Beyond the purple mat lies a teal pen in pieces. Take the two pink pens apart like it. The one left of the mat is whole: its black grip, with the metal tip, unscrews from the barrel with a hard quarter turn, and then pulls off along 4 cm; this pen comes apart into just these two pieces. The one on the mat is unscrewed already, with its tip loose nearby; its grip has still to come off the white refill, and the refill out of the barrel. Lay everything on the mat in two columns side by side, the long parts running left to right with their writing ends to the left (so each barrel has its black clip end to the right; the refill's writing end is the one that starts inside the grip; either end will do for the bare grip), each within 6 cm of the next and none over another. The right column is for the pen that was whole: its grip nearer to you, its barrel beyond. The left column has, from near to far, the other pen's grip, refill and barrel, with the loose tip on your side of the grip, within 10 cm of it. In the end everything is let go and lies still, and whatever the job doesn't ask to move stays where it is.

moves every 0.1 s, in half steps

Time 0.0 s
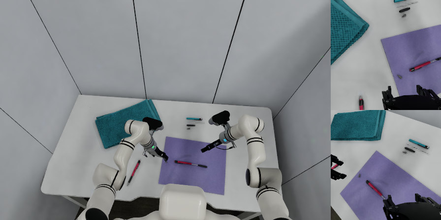C561 R546801366462592507580529553062e575719308 L489809357525597497587476458063e449727311

R495506497502492497500 L507504500494484498500
R491514492504486491500 L513506499491470496500
R485516490505482489495 L517508499489466495494
R484516492507482490495 L518510498489466495494
R487516491507482490493 L517508499488466497493
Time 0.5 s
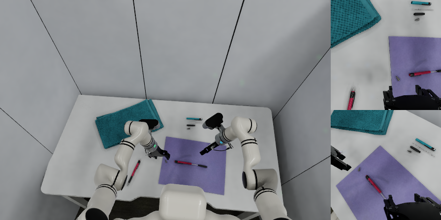C561 R544804364469595507574520564058e572720307 L492811357530595496594470486057e451727310

R486518488504482491500 L520508499489468495500e496498502
R486518488504482491495 L517508499489468495495e494500501
R485516490505482489500e499506494 L513508502489464495500
R485516490505482489495e502506494 L512510501488464497495
R487514491504484493500 L517510497489466495500
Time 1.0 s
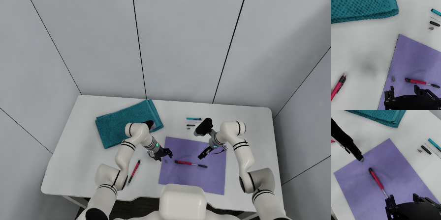C561 R542808362477597506564510576051e570722306 L497813357535594496592467520051e451727310

R488516492506484492495 L517510497489466495495
R487518491505482489500 L518510498489466495500
R485518490505482489495 L517510497488466497495e493504496
R485516490506482492500e499504494 L517510497488466497500e491504496
R485516490506482492495e503504495 L512508503489464495495
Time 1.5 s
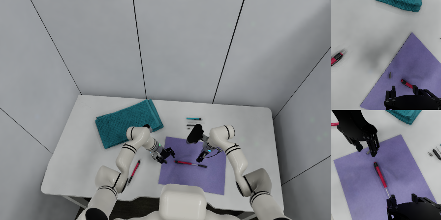C561 R539813359485599508551501586045e567724304 L501815357539592498579468552044e451729308

R488516492506484492500 L511508502489464495500
R490514493507484490495 L516510498489466495495
R486516488504484491500 L517510497489468495500
R488510492502490494500e502496504 L511506498495482497500
R490508493503490495500e506494506 L511506498495482497500
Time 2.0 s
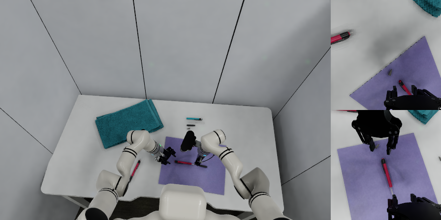C561 R536816357492599510540494591040e566724303 L504817358542591502561470573039e452731306

R494508501503490495500 L513506499492476497500e488504497
R495510497503490495500 L511506498492480497500e486502500
R492508494503488495494 L506502506495480497494
R490508493503490495494 L502506504494478498494
R492510494502492494495 L508506498495482497500
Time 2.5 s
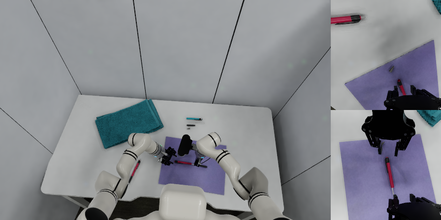C561 R535818357496599513531489594035e566724303 L506818358544590504545474586034e451732305

R492508494502492494500e503492509 L508504498495486497500
R493506496503492495500e509490511 L508504498495486497500e489500502
R496502502503494499500 L508504498496486499500e486498503
R498504503502494497500 L501502506497486498500
R498506499502494497500 L501502506497490498500
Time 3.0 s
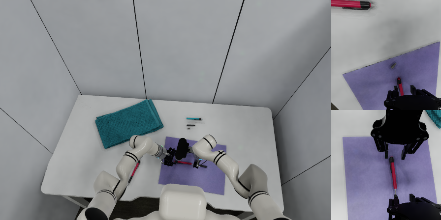C561 R534820356499599514525486596034e566723305 L508819357545589506534477591034e449733304

R493504496502494497500 L502504501496490499500
R495504497 L504502501498490499500
R495504497501496498500e505490511 L504500501498494499500e487500501
R497504498501496498494e506488513 L504502498498494499494e484496506
R498500503501498498494 L498500506498492499494
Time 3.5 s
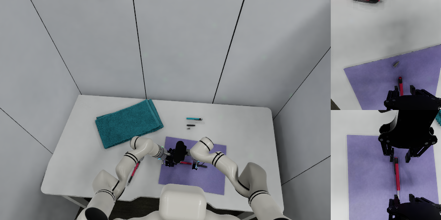C561 R533821355500599515521485597031e565722305 L509819357545589507527479594030e448733304

R501500503501496498500 L499500504498492499500
R496502499501496498500 L502502501497490501500
R495504497501496498500 L503502502498492499500
R495504497502496497500 L506502499498494499500e489496505
R497504498e501490510 L504504498497492498500e487496506
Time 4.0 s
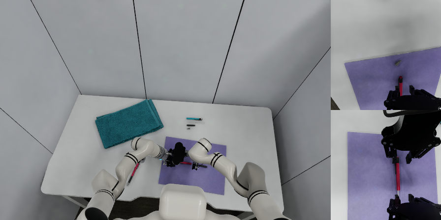C561 R532822354502599516517484597029e565722306 L510820357545589508520482596029e447733304

R494504498501496498500e501488513 L499500504498490499500
R497500505501496498500 L498502503498490499500
hold
Le497496505
Le496494507
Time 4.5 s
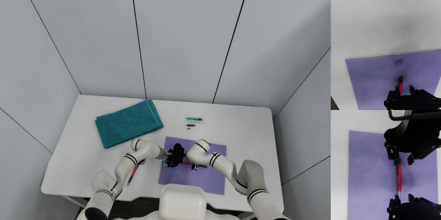C561 R532822354503599517515483597029e564721307 L510820357546589509515483597029e446733304

L498498506
L499498504
hold
hold
hold
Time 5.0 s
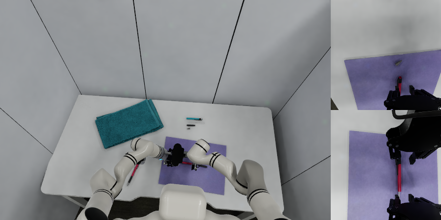C561 R532822354503599517515483597029e564721307 L510820358546588509515482597029e445732305

hold
R501502498500500500487 L501502498
R501504498499500502488 L501504498
R501504498499502502492 L503506499
R503504499 L504506498500502500500
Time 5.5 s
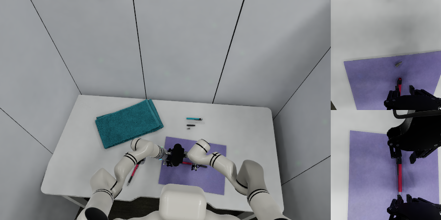C561 R532823354502599517515483597018e564721307 L510821358545589509515482597029e446732305

R503506499 L507504497e497490512
R503506499e499490509 L507504497e494490513
R503504499e499488512 L499502504
R501500506 L499504502
R504502505498502499500 L501504498
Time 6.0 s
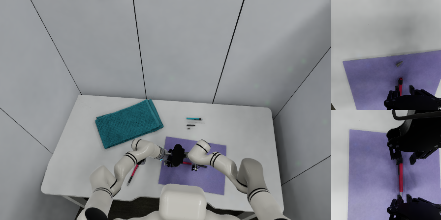C561 R532824354502599516516484597018e564719308 L510822358546589509515482597029e445731307

R504504501 L501504498
R497504501 L504504498
R498504499 L505506496500502500500e501492510
R498504499 L507506497e499490512
R500504500 L499502504
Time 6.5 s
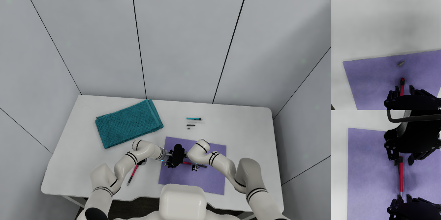C561 R533825354503599516516484597018e562719308 L511823357546589509516482597029e445730308

R500506500 L498502503
R500504500e500492507 L500504500
R498504499e500490507 L500506500
R499502504 L504504498
R502502504 L505504496
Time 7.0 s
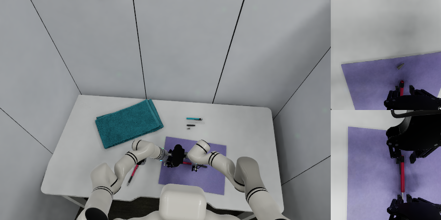C561 R533826354503599515516484597018e562718309 L510824358545589509516482597029e445730308

R502504501 L504504498
R500504500 L504504498e501492510
R500504500 L505504496e501490510
R497504501 L499502504
R497504501 L498504503
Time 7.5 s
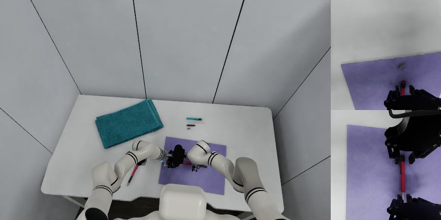C561 R533827354503599515516484597018e561718308 L511825357545589509516482597029e445729309

R498504499 L500504500
R498504499 L503504499
R498506499 L506504499
R500500500 L500500500
L500500500
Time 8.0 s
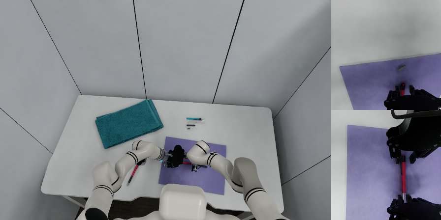C561 R532828354503599515516484598016e560718308 L510826358545589509516482597029e446728309

hold
R504502501
R504502501500500500493 L503502499500500500488
R503504499500500500493 L501504498500500500488
R502504501500500500495 L504504498500500500492
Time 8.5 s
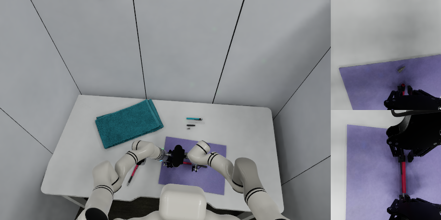C561 R533828354503599515516484597009e560718308 L510826358545589509516482597018e446728309

L501506498
R496502499 L501506498
R496504499 L501506498
R496504499 L504504498
R496502499500500500494 L502504497500500500484
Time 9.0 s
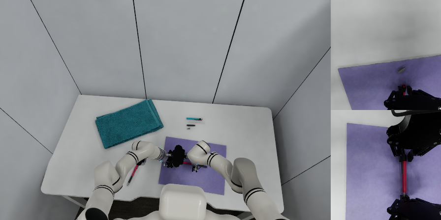C561 R533829354503599515516485598004e559718308 L510827358545589509516482597014e447728309

R497502501500500500495 L502502497500500500484
L499502497500500500489
L499502497500500500489
L499502497500500500489
R497498501 Le497494508
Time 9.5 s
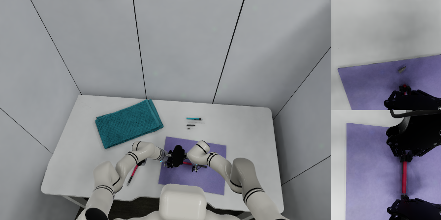C561 R533829354503599515516485598003e558718308 L510827358546588510516481597012e447729309

R497498501 Le499492509
hold
hold
hold
L496502499
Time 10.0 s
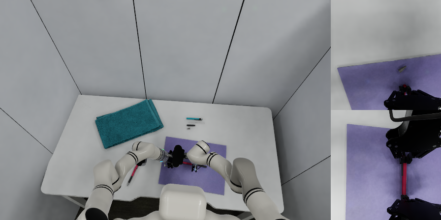C561 R533829354503599515516485598003e559718308 L511827358546588510515481597012e447728310

hold
hold
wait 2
R508500498
R519500496
R529500496
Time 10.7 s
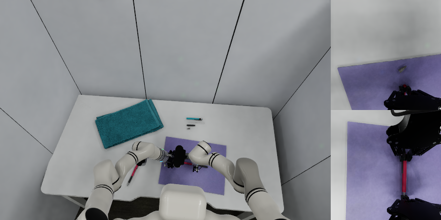C561 R535828354503599515516485598003e562719308 L511827358546588510515481597012e447728310

R531500497
R530500498
R528500497
R529500496
R529500496
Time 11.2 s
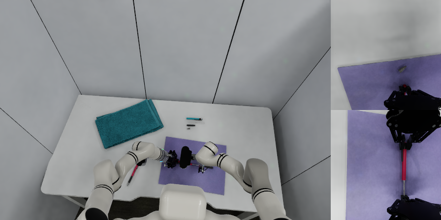C561 R541828352503599515516485598003e571720308 L511827358546588510515481597012e447728310

R530500498
R528500497e530492505 Le499492509
R528500497e530490505 Le499490509
R524496499
R527496499
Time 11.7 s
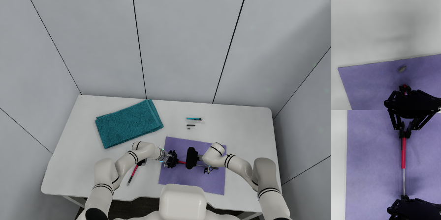C561 R548828351503599515516485598003e578719308 L511827358546588509516481597012e446727311

R527496496
R518484498 L497500501499500502514
R509474501 L497498501499500502513
R502470504 L498496499500500500510
R502478504 L499498494
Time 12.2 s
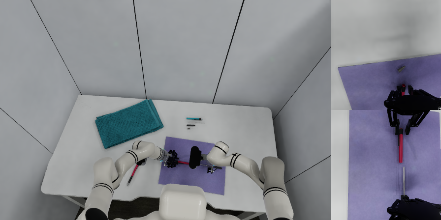C561 R551824351503599515516485598003e583717309 L510827358545589509516482597022e445726312

R501490503499480497498 L497488498
R501496503499460494498 L497476501
R496498502499462494498 L498472506
R496498502499438490498 L494480506506512506500
R496498502499408487498 L491488503507524514500
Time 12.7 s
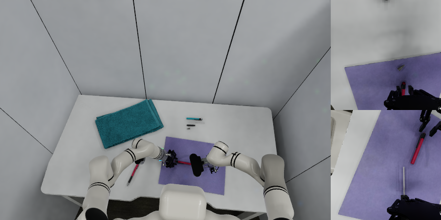C561 R551823351504599515469487594003e583715310 L508823357542590507522482596023e442725313

R495498504497400486498 L493490507511528517505
R498496506497400486498 L493492507512528518505
R497496505497400486498 L489494505512530518500
R497496505497400486498e502498501 L491492506511532517500
R495496504497398486498e501502498 L489494505511530517500
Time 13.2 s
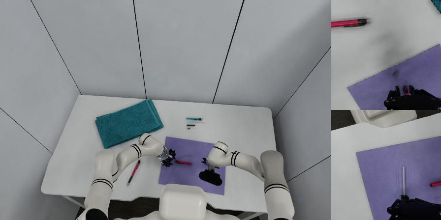C561 R551823351503599515404499527003e583712312 L504823357528596506550480584027e446720317

R499502497498404484498 L492496504511528517500
R498502499498444492498 L501496503506518509500e512484511
R495496504497450493498 L502496501504516508500
R498496503498432489498 L497494505508520510500
R499498504499438490498e504508493 L497494505508518510500
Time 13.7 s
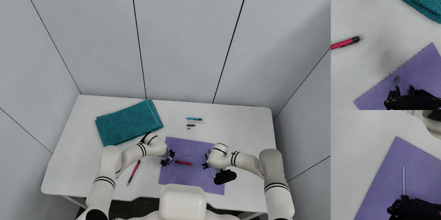C561 R551823351504599515407509464003e583710313 L501823357517598508566483573027e450717319

R495498504500444493498e507512490 L501496503506518509500
R502504494498446492498 L501496503506518509500
R498502496497448493498 L501498498504516508500
R498498503497454493498 L504498498506514506500
R497498505499460494498e501506496 L504498498504514505500
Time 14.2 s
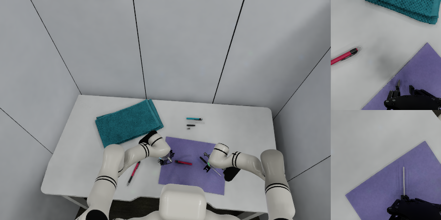C561 R551823351503599515435514425003e584711313 L498823358510599511577486562027e452716320

R498498503501462496498e506510492 L506496499504514505500
R501502496499464494498 L504498501504510505500
R499500497499466494498 L507498497502510504500
R498498503499470494498 L505498496502510504500
R496498502499470494498e501508496 L503498499502510504500
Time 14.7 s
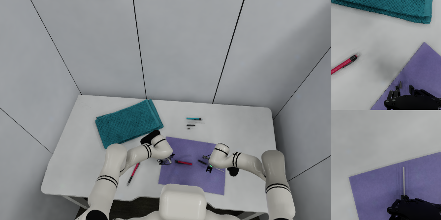C561 R551823351504599515463516408003e585711312 L497823358505599513583489554027e453715320

R496500502499474497498e503510492 L506498499502510504505
R499504494499480497498 L506498499502510504505
R498502496499482497498 L505498496502510504500
R497498501499480497498 L504498498504510505500
R498498503499482497498 L507498497505512503500
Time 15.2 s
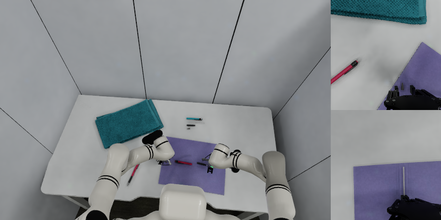C561 R551823351504599515482516403003e585712311 L496823358500599515588493547032e455715320

R498498503499482497498e503506495 L507500497503512502500
R498500503500484500498e503510492 L506500499502508501500
R499504497500492500498 L504498501e507490504
L508498498e507490504
L512496501
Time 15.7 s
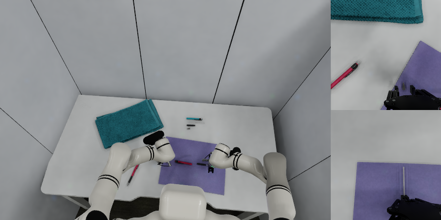C561 R551823351503599516490516402003e585713311 L495823357499599516590494543032e455714321

L509496501
L509498501
L504500501
L506500499
L504500498
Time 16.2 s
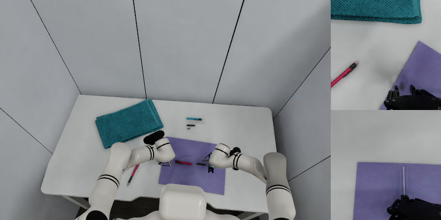C561 R551823351503599516490516402003e585713311 L496823358500599516590493543032e455713321

hold
hold
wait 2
L500502500500500500489
L499504502500500500489
L499504502499498502492
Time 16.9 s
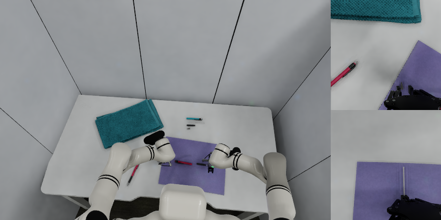C561 R551823351503599516490516402003e585713311 L496823358500599516590493543022e456714321

L499504502
L499504502
L499504502
L499504502
L500506500
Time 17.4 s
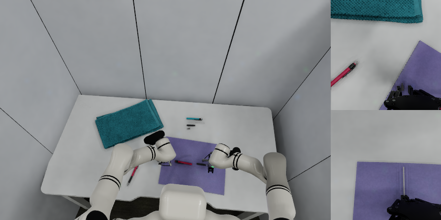C561 R551823351503599516490516402003e585713311 L496824358499599516590494543021e457714320

L499506502
L499506502
L499506502
L498506499
L498506499
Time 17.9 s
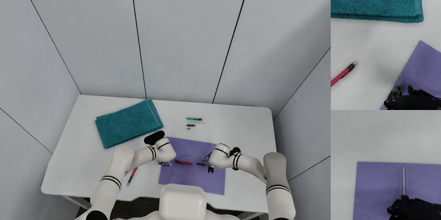C561 R551823351503599516490516402003e585713311 L496825358499599516590494543021e458715320

L498506499
L497506501
L498506499
L498506499
L498506499
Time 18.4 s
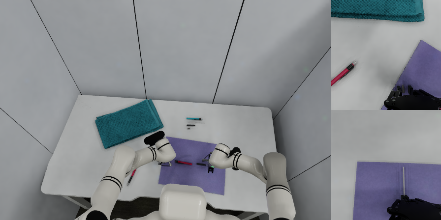C561 R551823351503599516490516402003e585713311 L496826359499599516590494543021e459716319

L498506499
L498506499
L498506499
L498506499
L498506499
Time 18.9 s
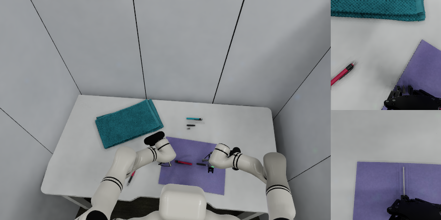C561 R551823351503599516490516402003e585713311 L496827359499599516590494543021e459716318

L498508499
L498506499
L499506497
L500500500
hold
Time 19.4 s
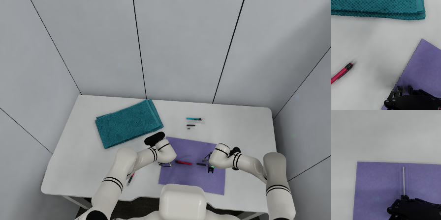C561 R551823351503599516490516402003e585713311 L496828358499599516590493543020e460717318

L496498502
L496498502
L497500501500500500491
L493502503502500501491
L493502503502500501493
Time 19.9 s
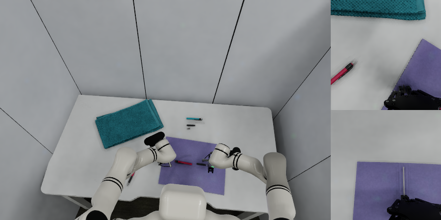C561 R551823351503599516490516402003e585713311 L496828358499599516590493543013e460717318

L497504501
L499502502500500500489
L497502501500500500489
L500500500500498500495
L501500498500500500495
